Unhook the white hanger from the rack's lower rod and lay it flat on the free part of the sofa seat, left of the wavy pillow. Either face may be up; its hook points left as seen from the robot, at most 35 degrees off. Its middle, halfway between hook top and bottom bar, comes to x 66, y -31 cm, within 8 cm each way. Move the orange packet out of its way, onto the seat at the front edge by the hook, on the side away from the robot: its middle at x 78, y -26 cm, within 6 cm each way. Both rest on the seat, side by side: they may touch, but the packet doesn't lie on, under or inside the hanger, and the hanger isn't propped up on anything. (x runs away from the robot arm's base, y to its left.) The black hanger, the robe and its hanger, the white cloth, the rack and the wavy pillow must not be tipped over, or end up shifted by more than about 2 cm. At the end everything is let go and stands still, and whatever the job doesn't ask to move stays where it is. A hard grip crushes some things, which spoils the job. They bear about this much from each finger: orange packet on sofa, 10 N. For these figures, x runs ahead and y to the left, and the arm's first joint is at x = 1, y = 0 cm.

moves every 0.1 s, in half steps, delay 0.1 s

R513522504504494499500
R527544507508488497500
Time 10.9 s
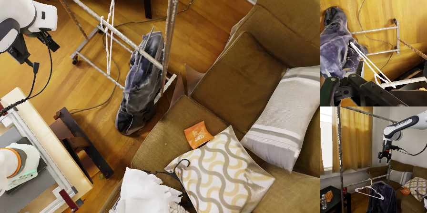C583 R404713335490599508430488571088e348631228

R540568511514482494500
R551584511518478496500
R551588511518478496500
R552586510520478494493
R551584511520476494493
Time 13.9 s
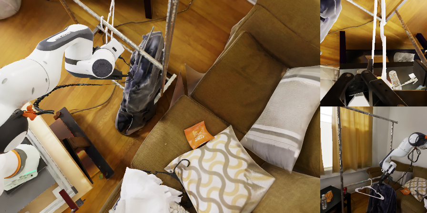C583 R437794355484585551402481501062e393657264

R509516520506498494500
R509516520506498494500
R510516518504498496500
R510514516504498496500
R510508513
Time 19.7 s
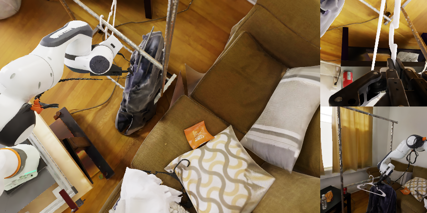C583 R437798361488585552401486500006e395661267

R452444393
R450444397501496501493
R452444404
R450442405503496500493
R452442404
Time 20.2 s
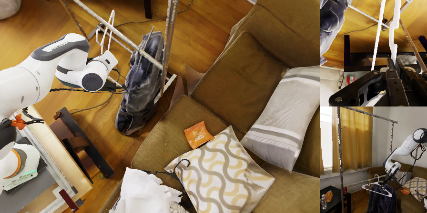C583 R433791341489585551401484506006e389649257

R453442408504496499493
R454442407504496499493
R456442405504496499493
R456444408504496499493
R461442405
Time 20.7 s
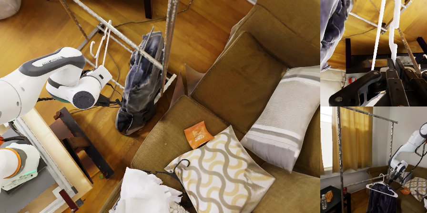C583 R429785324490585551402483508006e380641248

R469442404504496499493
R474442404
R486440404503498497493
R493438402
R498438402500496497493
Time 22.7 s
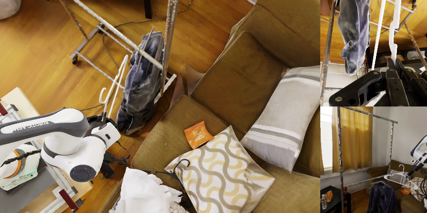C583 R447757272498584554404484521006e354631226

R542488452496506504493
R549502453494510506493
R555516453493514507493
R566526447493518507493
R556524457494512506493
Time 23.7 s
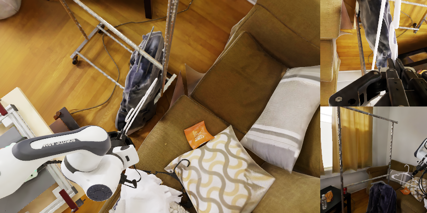C583 R466762255506586550412481543006e368633225

R566552473493522504493
R575558470493526504493
R559546480494520503493
R564550479496520504493
R568554477494522503493
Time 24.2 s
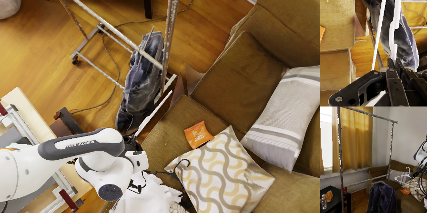C583 R475770250510588546419481555006e379637226

R576558471494526503493
R562548480496520501493
R562552480497520503493
R566554479496522504493
R576560474496526504493
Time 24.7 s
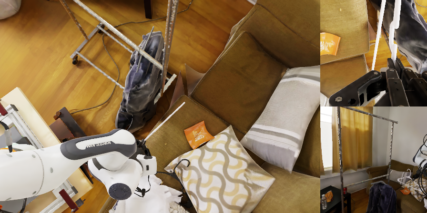C583 R486780245515590541429481568006e391642227

R562548483496520501493
R565552483496520501493
R564550484496520501493
R565548483497520503493
R559546486497518503493
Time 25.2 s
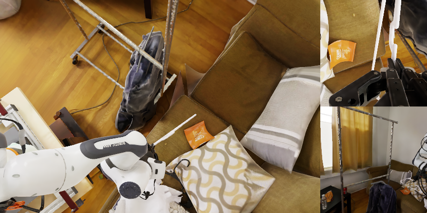C583 R495788240518592536439482577006e400649228

R548536491497514503493
R541530496496512501493
R535524498497510500493
R531522500497508500493
R527520498497506500493
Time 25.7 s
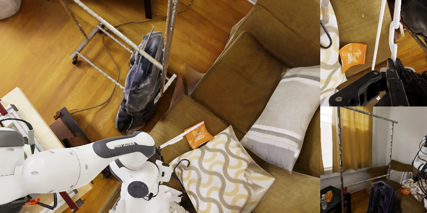C583 R502795236519593532448482584006e407655229

R524518499497506500493
R523516500
R524516501497506500493
R521516501
R517512503
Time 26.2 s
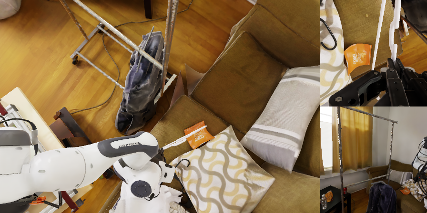C583 R505797235520593531452482586006e409658229

R513510504
R510506507
R507504507
R507502507
R507502507
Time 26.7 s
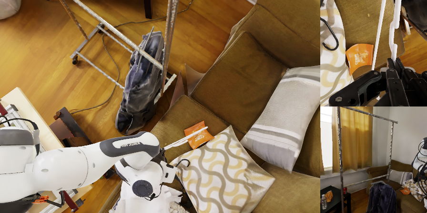C583 R506798235521593530453482586006e410659229

R504502507
R503504506
R500502503
hold
hold
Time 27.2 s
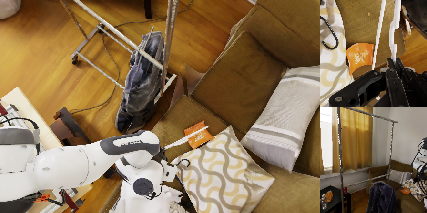C583 R507799235521593530453483586006e411659230

hold
hold
hold
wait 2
R517506489500502503493
R534512480499504504493
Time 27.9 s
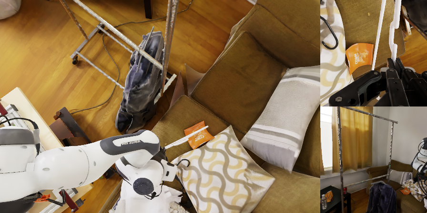C583 R507799236521593529453483586006e411659230

R558520470497506506493
R572530462497506508493
R562530466497504508493
R566534464499504510493
R572536464499506510493
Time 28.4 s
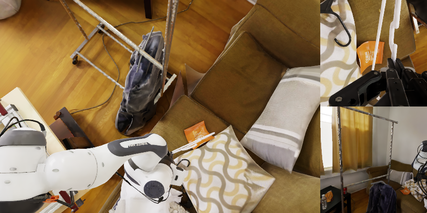C583 R517801230520594526457485589006e416666229

R562530471499504510493
R556540474497502508493
R549550479499502507493
R534554486499500507493
R521556493
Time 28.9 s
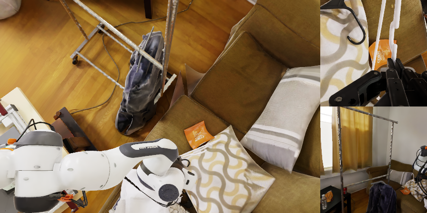C583 R527807224518595524460485591006e422676228

R511554497
R506550500
R500546506
R497542511
R493536518
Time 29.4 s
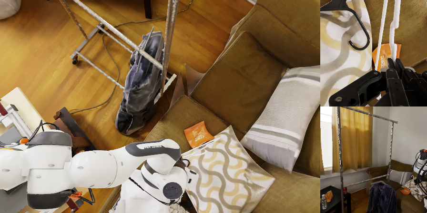C583 R528816224516596523460485590006e425684228

R493530524501500499493
R492530528
R489530537501500496493
R480532542503498494493
R475536548504496493493
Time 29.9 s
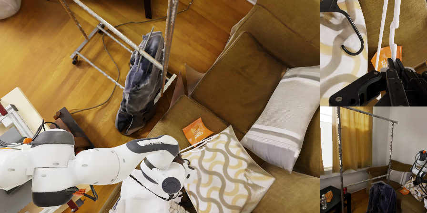C583 R527822228516596524460484590006e426687229

R466536551504492493493
R461536551506492491493
R454534552504492490493
R448530553506492489493
R444528554506492489493
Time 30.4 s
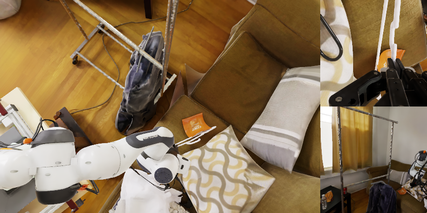C583 R523829239521594527458484589006e427688230

R439528555506492489493
R438526554506492489493
R439526550504492490493
R449520534501494493493
R453518527500494494493
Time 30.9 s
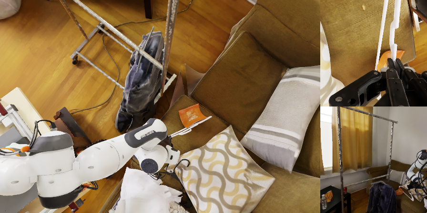C583 R516833249527591531455484588006e427689227

R459518524500494494493
R460518523501494496493
R462518521501494496493
R468516513
R469514509
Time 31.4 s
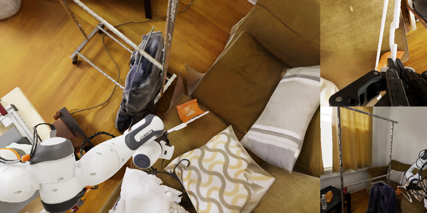C583 R511836255530590533453484587006e428691223

R469514509499496499493
R469514511
R466514514499496499493
R468516513499494499493
R469514509
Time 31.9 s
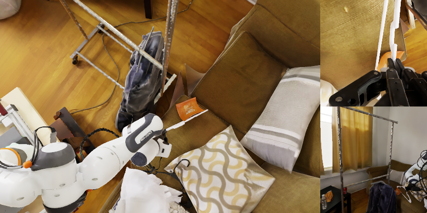C583 R510837257532589533453484587006e428692220

R473512502
R476510499
R476510499
R477508500
R476508501
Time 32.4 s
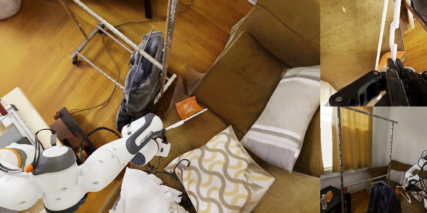C583 R509837258532588534452484586006e428694217

R480508500
R486504500
R493502499
hold
hold
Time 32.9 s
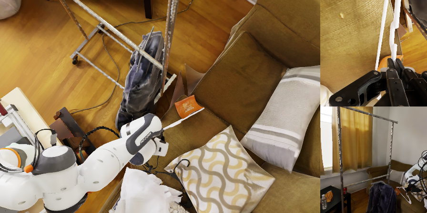C583 R506839258531589534451485586006e428694217

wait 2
R510502484494500494493
R520506472486500489493
R532514450477498480493
R542522438472496475493
R552532428467496470493
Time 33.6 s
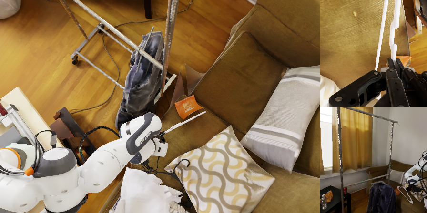C583 R508838253536590525449496586006e428696215

R561538422466496469493
R563542422465496468493
R565542423465496468493
R558542439469498469493e510570547
R549544450472500472493
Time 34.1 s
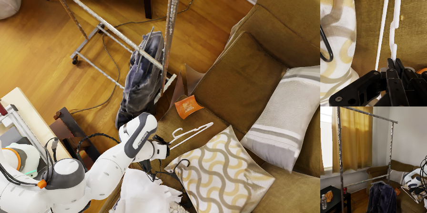C583 R516842239552585507447526581006e429709209

R531542477480498480493
R518534513487496490493
R510522538496490499493e504508569
R503524542501488507493
R493532538503484514493
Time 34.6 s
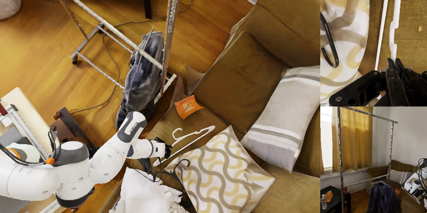C583 R518848236558581499447539575006e431713220

R486538537504482521493
R480546540504480527493
R475554543504478530493
R472562540502478533493
R472566534499480535493
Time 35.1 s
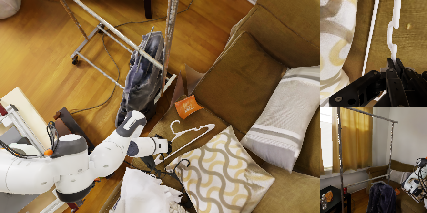C583 R517851242550586505436533569007e431711226

R476570527497482537493
R480568520497486537492
R484554510497492528492
R487550504497496525492
R490550501497498523492
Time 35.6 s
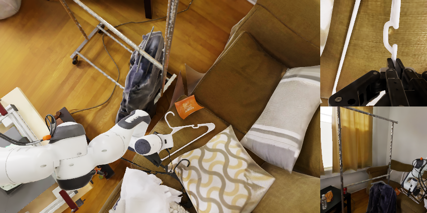C583 R514859247533594509423522561007e430711235

R489552500497500523492
R489552500497500520492
R490546499497502514492
R490546499497502514492
R490548499497502517492
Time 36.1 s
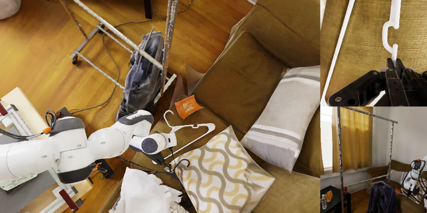C583 R514862248525596508420516559008e429713240

R489550500497500520492
R490546499496502516492
R490540496497502511492
R490536496497502508492
R489532494497502508492
